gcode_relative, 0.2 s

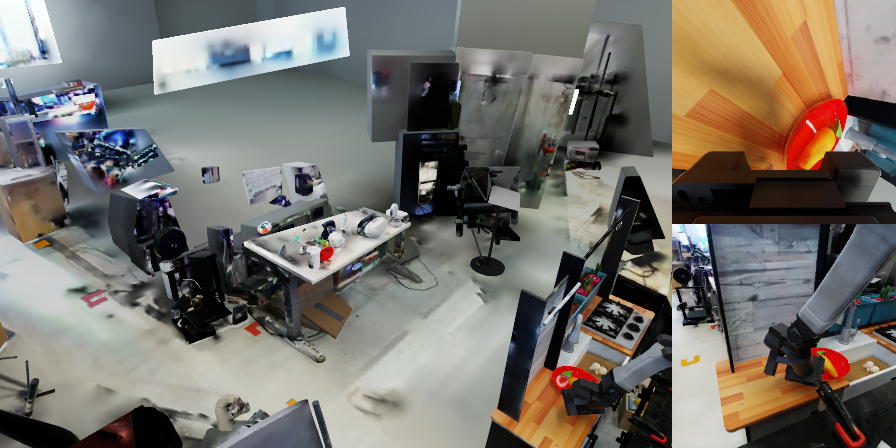R 425 73 136, 37 -43 -82, 62 -55 56, 34. Camera 295 1574 1551, 62 -62 -49, -71 -71 0

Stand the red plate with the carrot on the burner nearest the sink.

G91 G1 X0.0 Y0.4 Z-4.5 A0.2 B0.0 C0.0 S34.0
